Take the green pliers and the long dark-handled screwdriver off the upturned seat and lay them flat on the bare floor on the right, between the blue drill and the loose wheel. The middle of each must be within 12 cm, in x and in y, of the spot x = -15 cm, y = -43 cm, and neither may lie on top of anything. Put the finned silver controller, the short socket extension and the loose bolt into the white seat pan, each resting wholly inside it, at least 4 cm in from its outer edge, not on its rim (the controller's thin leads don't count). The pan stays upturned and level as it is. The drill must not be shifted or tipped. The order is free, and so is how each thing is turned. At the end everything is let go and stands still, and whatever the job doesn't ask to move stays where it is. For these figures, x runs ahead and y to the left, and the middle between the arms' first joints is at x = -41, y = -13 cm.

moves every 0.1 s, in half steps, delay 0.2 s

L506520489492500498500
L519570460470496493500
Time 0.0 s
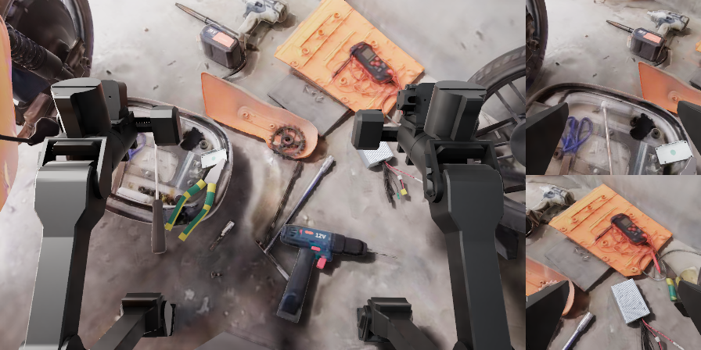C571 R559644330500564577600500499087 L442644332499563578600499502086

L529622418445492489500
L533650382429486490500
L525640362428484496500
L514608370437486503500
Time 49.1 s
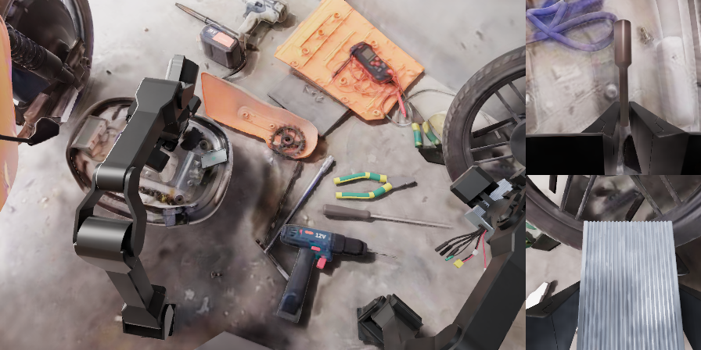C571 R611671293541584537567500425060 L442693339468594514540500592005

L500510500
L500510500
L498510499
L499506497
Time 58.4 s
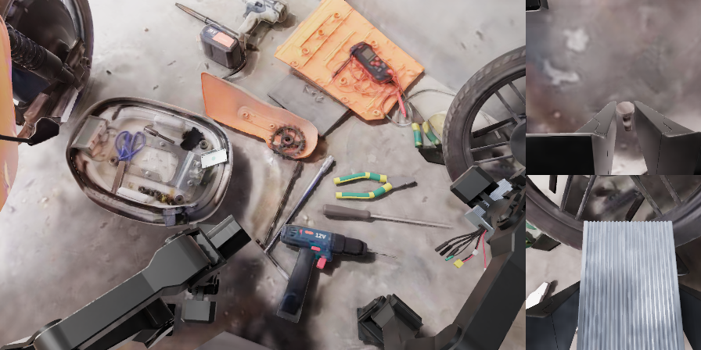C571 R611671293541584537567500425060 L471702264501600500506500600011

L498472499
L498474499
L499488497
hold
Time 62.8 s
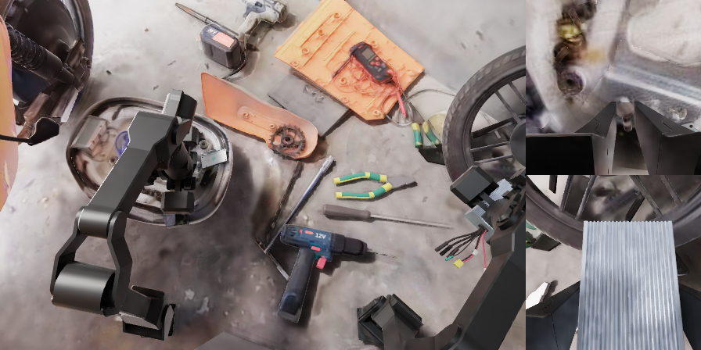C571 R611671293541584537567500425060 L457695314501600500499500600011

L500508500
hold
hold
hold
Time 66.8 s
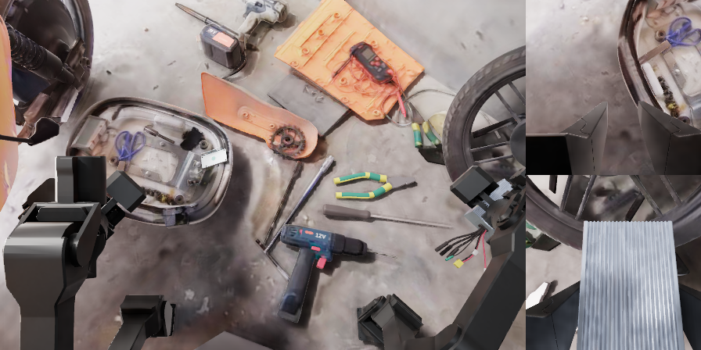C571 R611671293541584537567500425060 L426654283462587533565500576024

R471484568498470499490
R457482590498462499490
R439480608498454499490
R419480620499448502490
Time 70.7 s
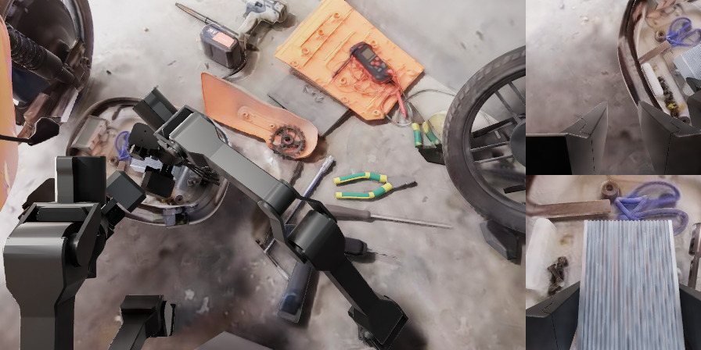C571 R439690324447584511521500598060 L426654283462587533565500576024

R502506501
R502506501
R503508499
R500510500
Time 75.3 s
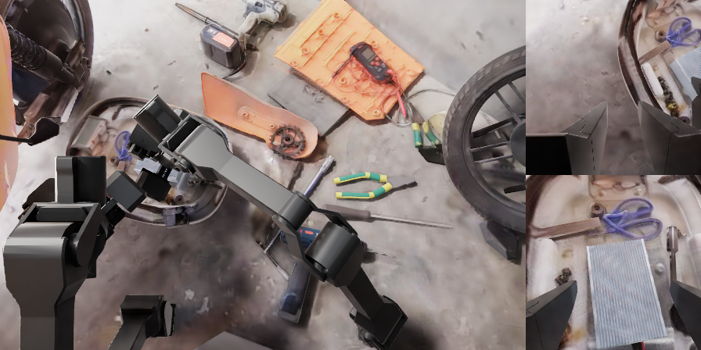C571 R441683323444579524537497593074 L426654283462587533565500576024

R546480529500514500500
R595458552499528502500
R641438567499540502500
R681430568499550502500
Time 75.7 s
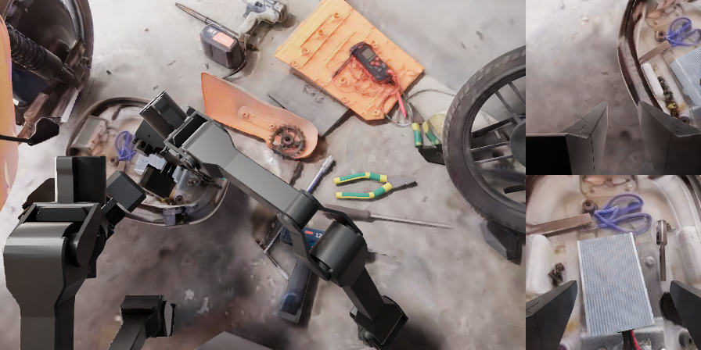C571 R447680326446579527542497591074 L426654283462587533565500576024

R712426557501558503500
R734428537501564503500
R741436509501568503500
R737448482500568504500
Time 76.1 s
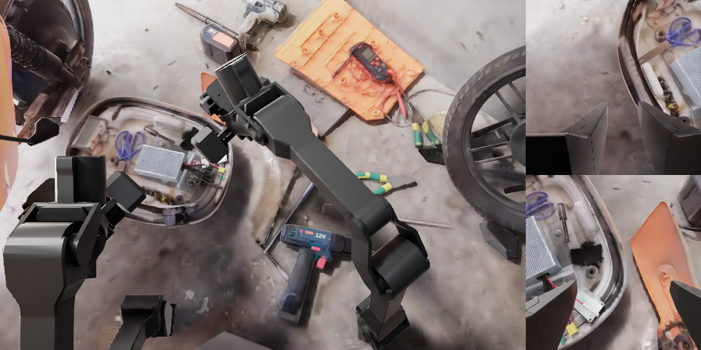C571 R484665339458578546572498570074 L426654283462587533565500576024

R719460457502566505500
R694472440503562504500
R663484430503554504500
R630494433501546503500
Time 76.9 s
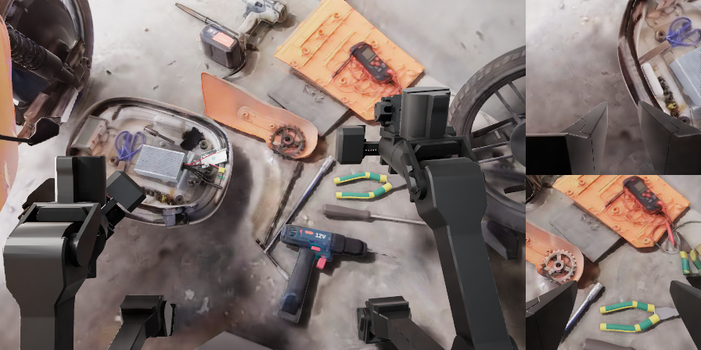C571 R552652324498576565600500502074 L426654283462587533565500576024

R498502499
R500500500
hold
hold
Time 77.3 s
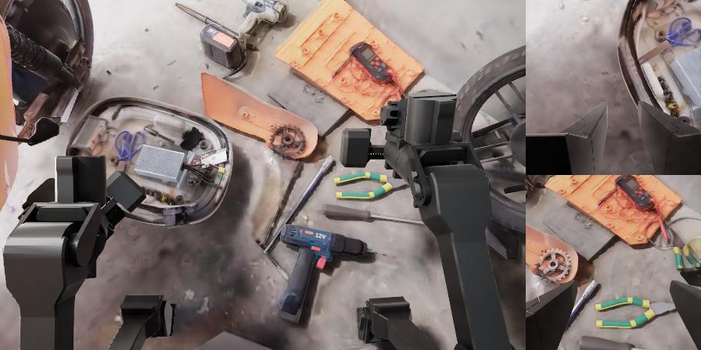C571 R555652322501576565600499499074 L426654283462587533565500576024

hold
hold
hold
hold
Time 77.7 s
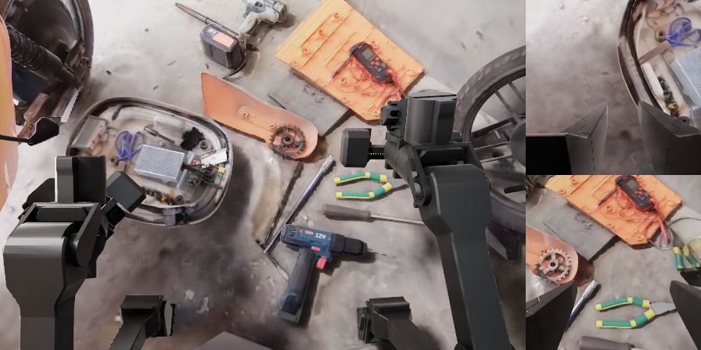C571 R555652322501576565600500499074 L426654283462587533565500576024

hold
hold
hold
hold
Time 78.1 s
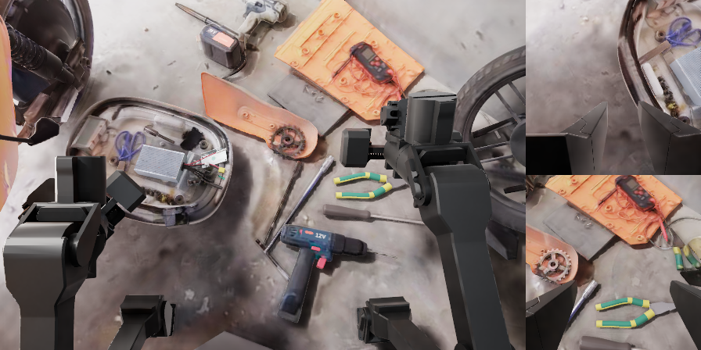C571 R555652322501576565600500499074 L426654283462587533565500576024

hold
hold
hold
hold
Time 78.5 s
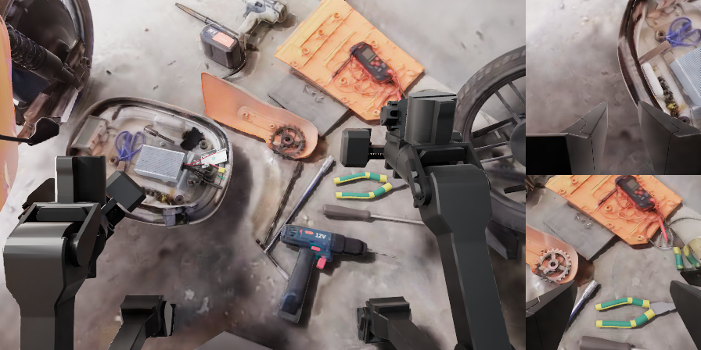C571 R555652322501576565600500499074 L426654283462587533565500576024

done
